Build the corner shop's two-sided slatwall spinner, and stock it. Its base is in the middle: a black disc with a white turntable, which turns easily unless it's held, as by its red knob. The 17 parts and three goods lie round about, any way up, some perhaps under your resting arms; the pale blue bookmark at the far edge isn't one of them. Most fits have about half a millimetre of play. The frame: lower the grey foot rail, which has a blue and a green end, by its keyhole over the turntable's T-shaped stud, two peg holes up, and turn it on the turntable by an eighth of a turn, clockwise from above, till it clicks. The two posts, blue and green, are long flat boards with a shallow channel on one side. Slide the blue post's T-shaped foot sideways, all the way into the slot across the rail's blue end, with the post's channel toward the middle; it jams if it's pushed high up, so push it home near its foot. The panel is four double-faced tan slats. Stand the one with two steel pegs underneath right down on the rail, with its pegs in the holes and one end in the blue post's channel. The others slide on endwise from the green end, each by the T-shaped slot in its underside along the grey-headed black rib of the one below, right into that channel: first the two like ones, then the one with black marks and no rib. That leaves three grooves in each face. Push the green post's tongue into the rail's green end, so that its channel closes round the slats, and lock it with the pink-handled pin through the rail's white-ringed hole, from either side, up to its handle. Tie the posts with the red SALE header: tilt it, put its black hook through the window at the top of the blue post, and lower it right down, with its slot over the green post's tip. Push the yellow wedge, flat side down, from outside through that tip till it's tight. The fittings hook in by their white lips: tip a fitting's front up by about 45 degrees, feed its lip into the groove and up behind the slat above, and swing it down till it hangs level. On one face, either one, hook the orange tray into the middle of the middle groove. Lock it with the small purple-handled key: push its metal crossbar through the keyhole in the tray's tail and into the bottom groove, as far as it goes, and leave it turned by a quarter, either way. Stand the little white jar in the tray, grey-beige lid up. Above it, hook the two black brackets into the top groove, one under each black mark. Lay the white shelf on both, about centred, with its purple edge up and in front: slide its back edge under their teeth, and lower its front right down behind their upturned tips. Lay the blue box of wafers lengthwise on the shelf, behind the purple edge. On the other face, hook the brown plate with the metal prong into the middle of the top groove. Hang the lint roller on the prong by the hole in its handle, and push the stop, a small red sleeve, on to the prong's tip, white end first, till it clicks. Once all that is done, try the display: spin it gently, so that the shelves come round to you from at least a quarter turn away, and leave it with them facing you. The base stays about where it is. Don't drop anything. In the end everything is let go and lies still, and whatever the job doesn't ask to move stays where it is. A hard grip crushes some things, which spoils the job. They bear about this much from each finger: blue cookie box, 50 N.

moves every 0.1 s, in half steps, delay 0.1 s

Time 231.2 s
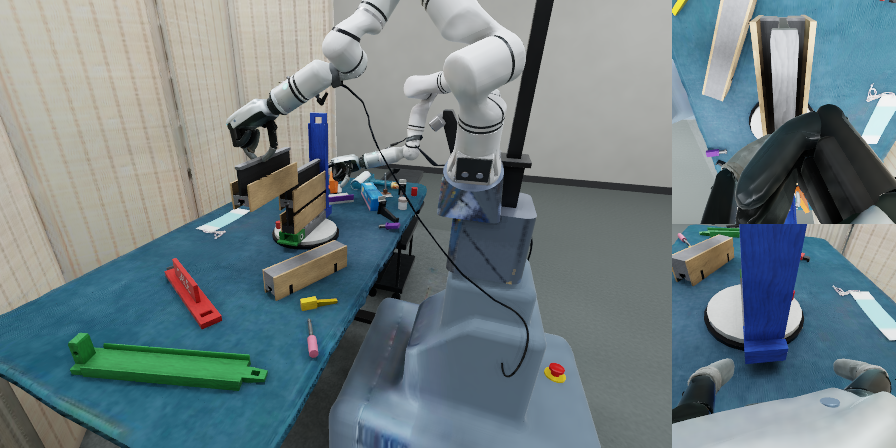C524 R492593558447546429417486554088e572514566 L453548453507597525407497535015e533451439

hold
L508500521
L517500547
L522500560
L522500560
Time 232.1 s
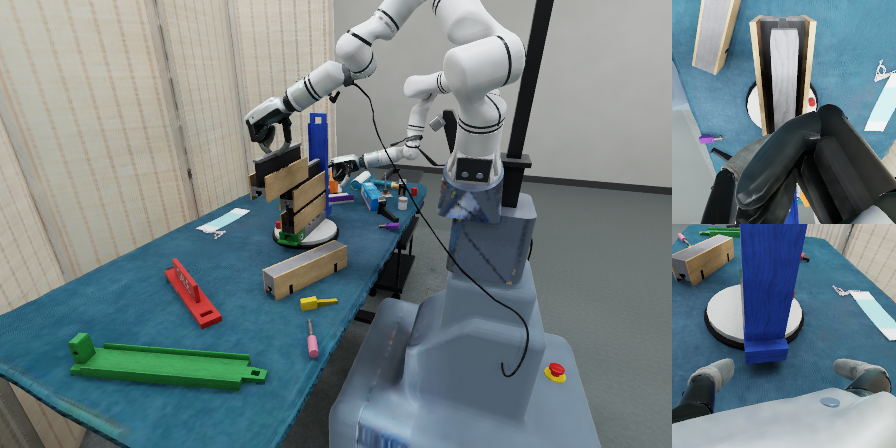C524 R492593558447546429417486554088e572514566 L460548470507597525406497535015e545454451

L522500560
L523500558
L521500557
L521500557
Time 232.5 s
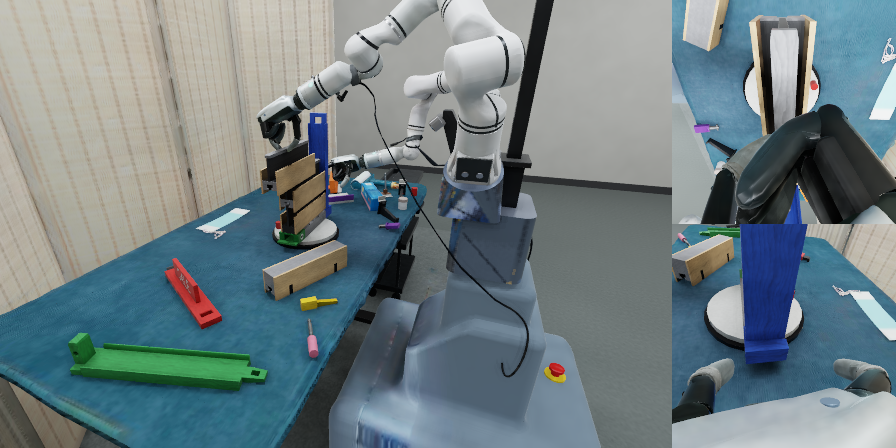C524 R492593558447546429417486554088e572514566 L464548482507597525406497535015e554458456

L520500554
L517500547
L514500534
L510500526
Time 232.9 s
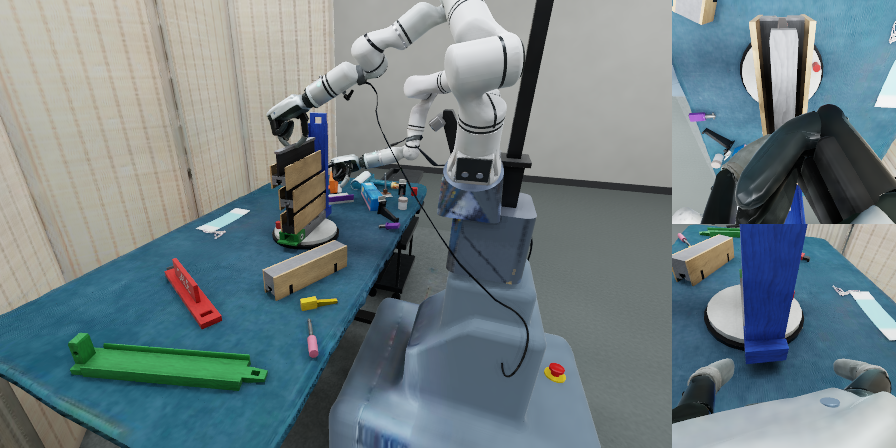C524 R492593558447546429417486554088e572514566 L468548492507596525406497535015e560463460

L508500523
L507500520
L506500516
L505500513
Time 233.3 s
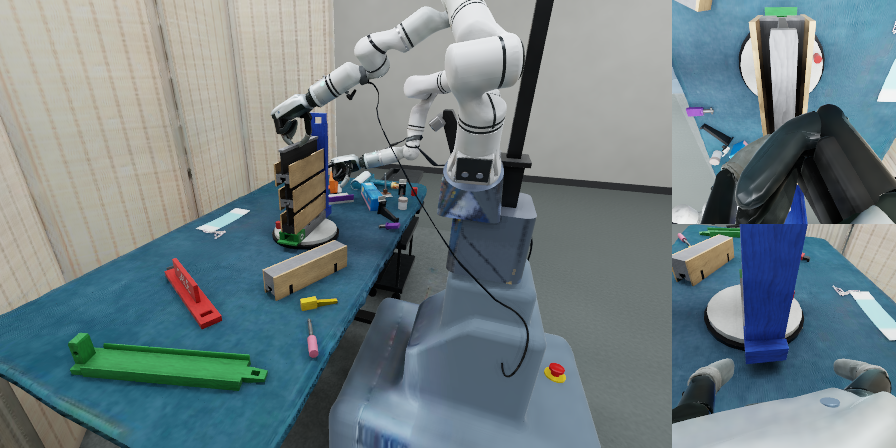C524 R492593558447546429417486554088e572514566 L470548497507597525406497535015e563465462

L503500512
L505500513
L505500513
L503500508
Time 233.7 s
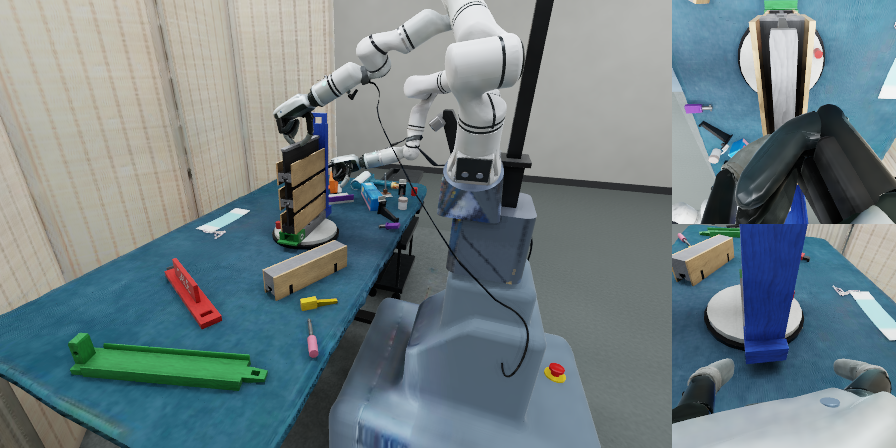C524 R492593558447546429417486554088e572514566 L471548499507597525406497535015e564467463

hold
hold
hold
L499500502500500500524
L501500503500500500524
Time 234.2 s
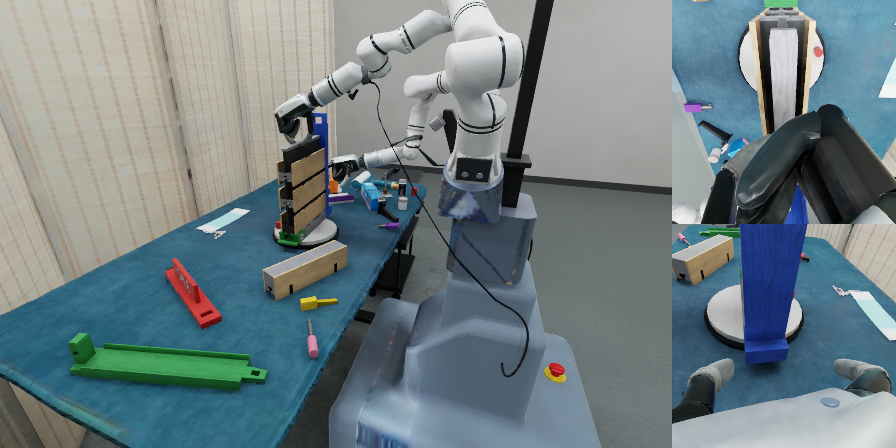C524 R492593558447546429417486554088e572514566 L471548500507597525406497535016e565467463

L502502501500500500514
L499502497500500500505
hold
hold
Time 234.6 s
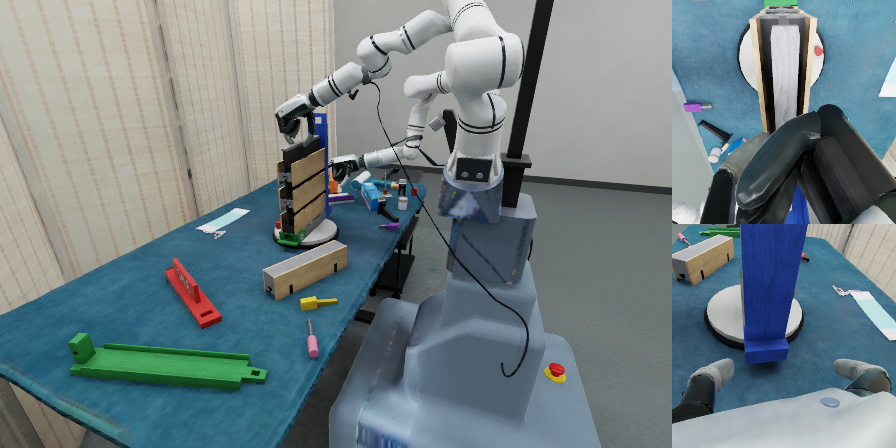C524 R492593558447546429417486554088e572514566 L471548500507597525406497535028e565467463

hold
L499474493
L496448485
L494434473500504500500
L494436463500508500500
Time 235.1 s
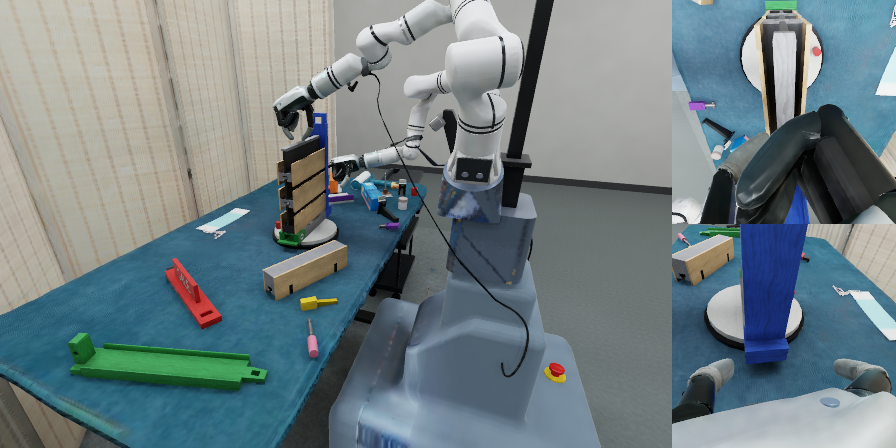C524 R492593558447546429417486554088e572514566 L471541498507597525407497536028e564461459

L494460447503512499508
L493484436503514499508
L495496430502514496505
L496506437501512498513
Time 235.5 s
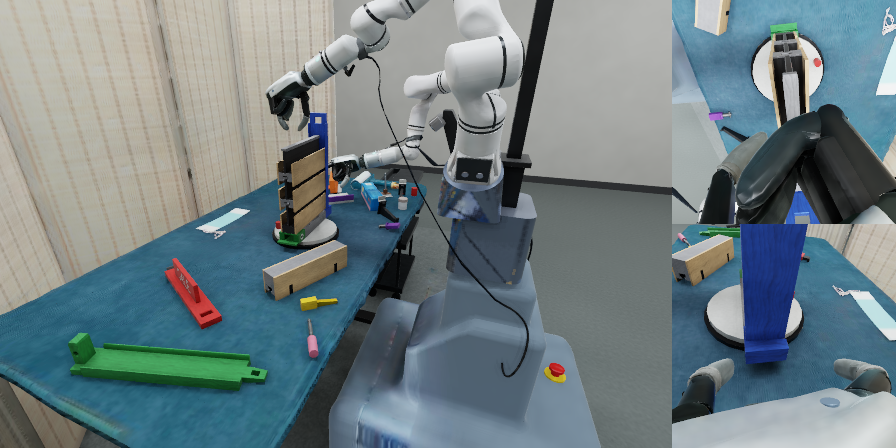C524 R492593558447546429417486554088e572514566 L469534486509597523411498545032e557448446

L495518437503510499513
L497524436501510498508
L496528439503510499512
L497536442502510501512
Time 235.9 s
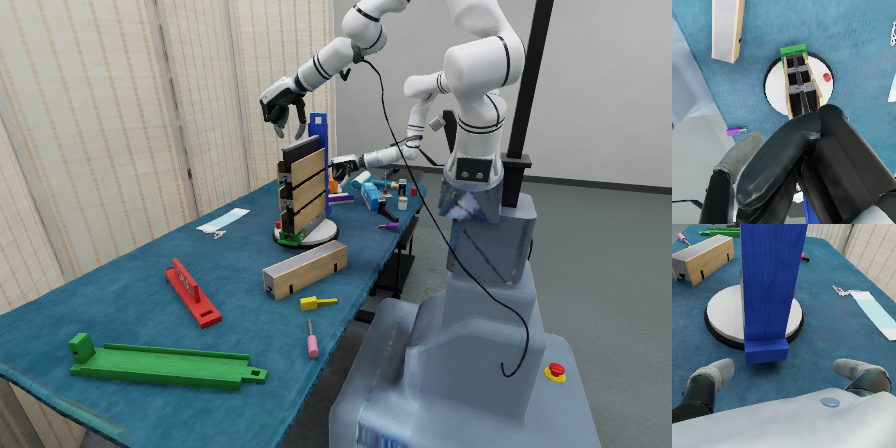C524 R492593558447546429417486554088e572514566 L468538473512597523415498552043e545443435

L497540442501508498507
L497542446501506498511
L496544448500506500511
L500548450500506500507
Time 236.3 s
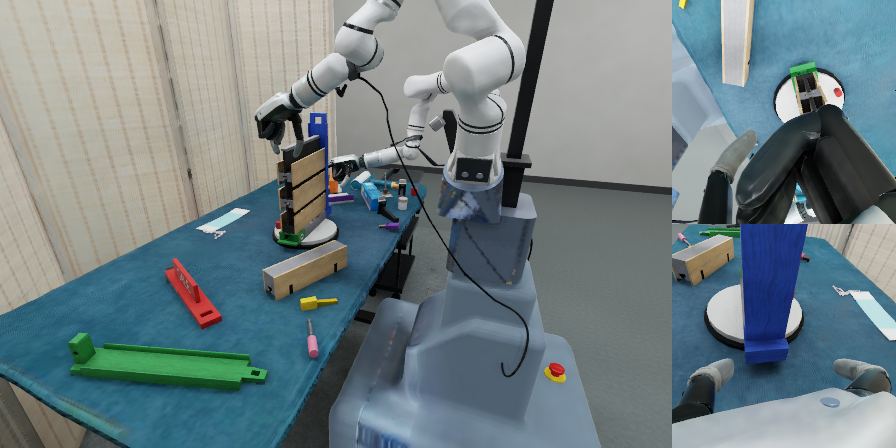C524 R492593558447546429417486554089e572514566 L467546461514597522418498557054e533445428

L501552452500506500510
L501556452501506498510
L500554454501506498506
L499556456500506500505
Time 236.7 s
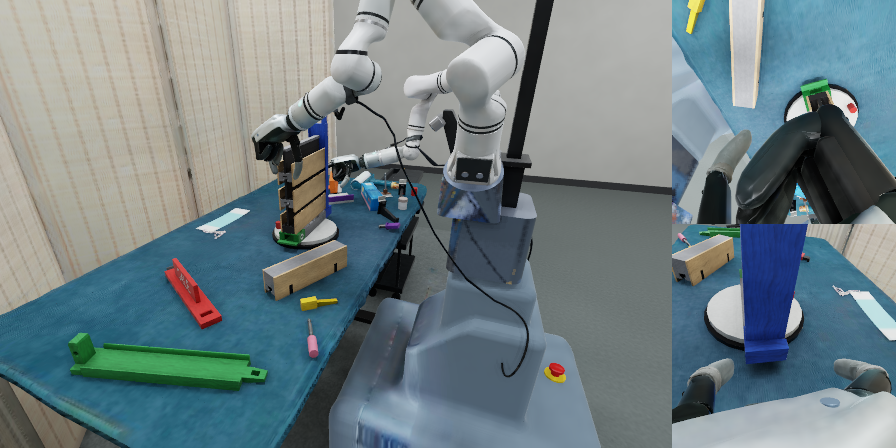C524 R492593558447546429417486554089e572514566 L467557451515596522421498561062e521452424

L502558460500508500505
L502560460500506500500
L501560461500506500500
L502562464501506498500e456562466
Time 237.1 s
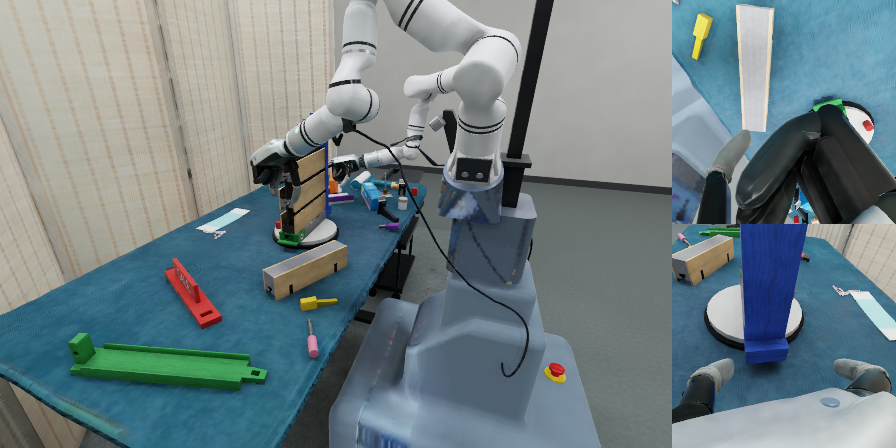C524 R492593558447546429417486554089e572514566 L467569443515597521424498565063e509464420

L502560466501506498500e463560464
L503562467500506500500
L505564469500508500500
L506560472501506498500
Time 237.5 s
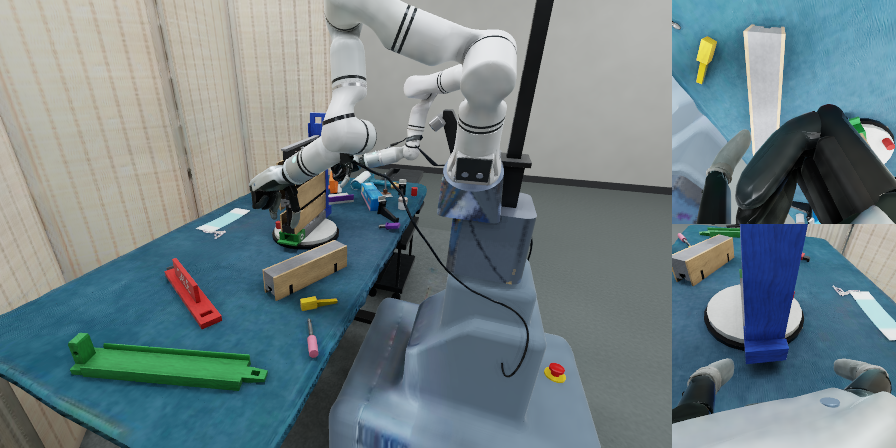C524 R492593558447546429417486554089e572514566 L468581436517597520427498568063e502477414

L503536484
L503530488500504500500
L502530490
L504534486498504499500
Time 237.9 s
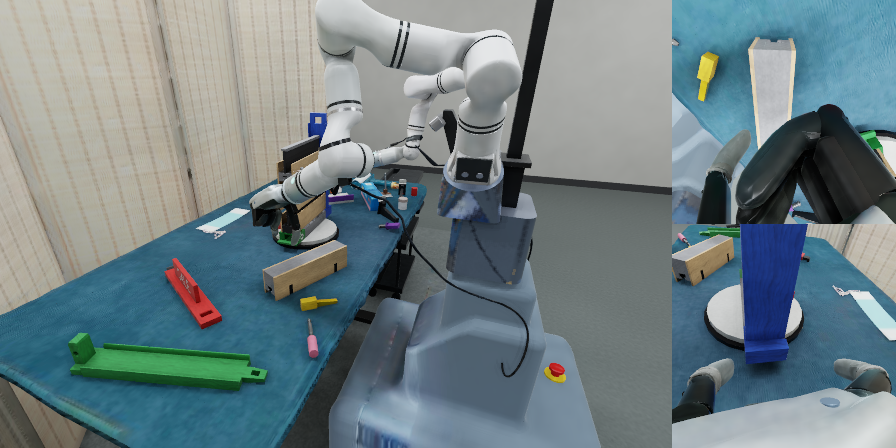C524 R492593558447546429417486554089e572514566 L468589432517596520429498570063e499486410

L501526492
L502520494
L504516495
L502514496
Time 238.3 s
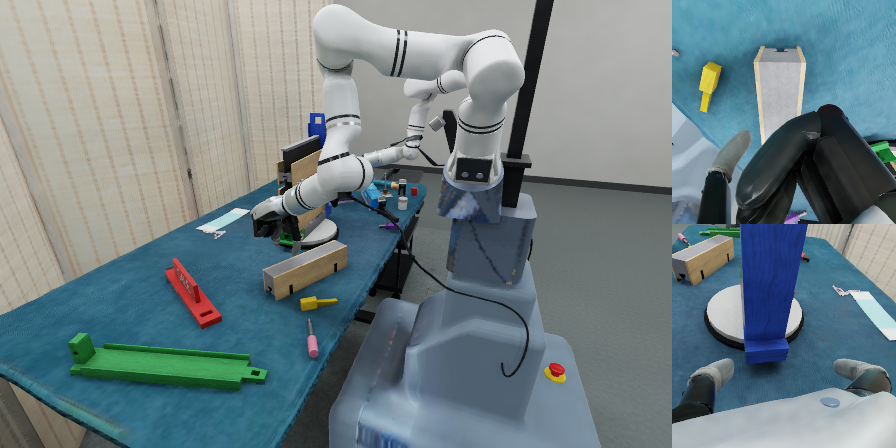C524 R492593558447546429417486554089e572514566 L468594430518597519430499572063e498491409

L500514496500502500500
L500514496
L502514494
L503508497
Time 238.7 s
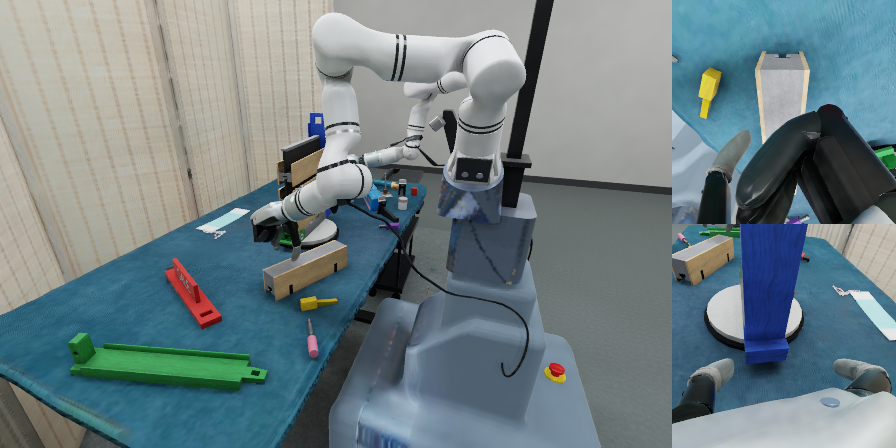C524 R492593558447546429417486554089e572514566 L468597429518597519431499572063e498494408

hold
hold
hold
L504518506
L506532507
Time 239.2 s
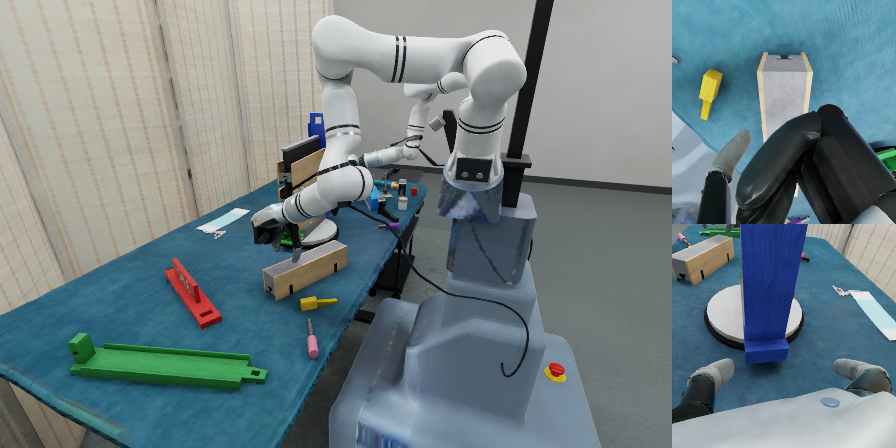C524 R492593558447546429417486554089e572514566 L468598429518597519431499572063e498496407

L508532506
L506526502
L503522503
L504518502
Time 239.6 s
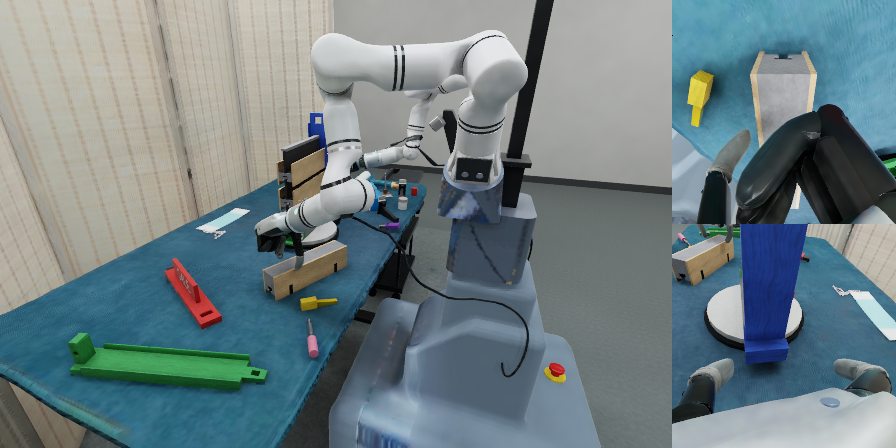C524 R492593558447546429417486554089e572514566 L470604430518597519431499572063e498501407

L504516502
L502512501
L502512501
L502514501
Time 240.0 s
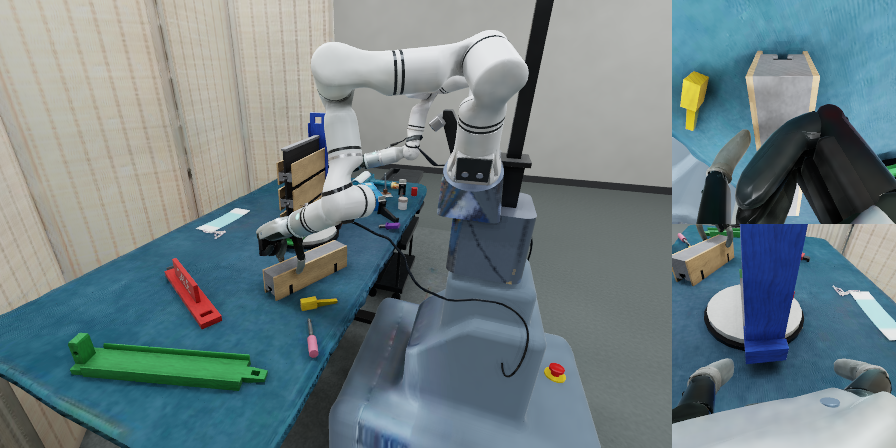C524 R492593558447546429417486554089e572514566 L470606431518597519431499572063e498503407

L504516502
L503510499500502500460
L503504499500502500460
L501500498500500500460
